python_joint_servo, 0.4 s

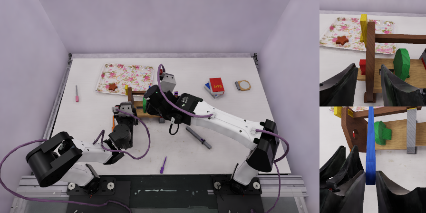R joints 61 95 89 -40 29 58, 264 54 235, 73 29 -62, 3 -92 -40, 14. L joints -49 79 15 66 -51 0, 304 156 155, 100 4 3, 4 -100 3, 38. Camera -189 24 952, 53 -1 -85, 0 -100 0
right.servo_j([1.062, 1.649, 1.554, -0.700, 0.504, 1.006])
right.gripper.move(0.014)
left.servo_j([-0.863, 1.374, 0.264, 1.156, -0.899, 0.007])
left.gripper.move(0.038)

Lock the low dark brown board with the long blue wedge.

right.servo_j([1.158, 1.546, 1.326, -0.623, 0.507, 1.065])
right.gripper.move(0.000)
left.servo_j([-0.865, 1.404, 0.245, 1.150, -0.884, -0.008])
